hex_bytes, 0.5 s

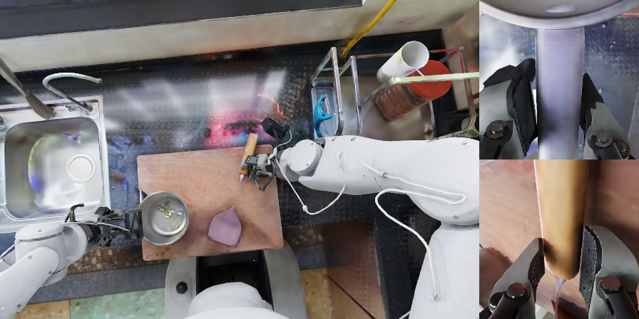R 38 836 66, -59 81 5, 76 57 -31, 25. L -304 798 -86, 20 97 14, 7 13 -99, 24. Camera 889, 2 99 10, 100 -2 0

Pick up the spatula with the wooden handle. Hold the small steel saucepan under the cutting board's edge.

8008008008008008009E27F87E77FD800800800969
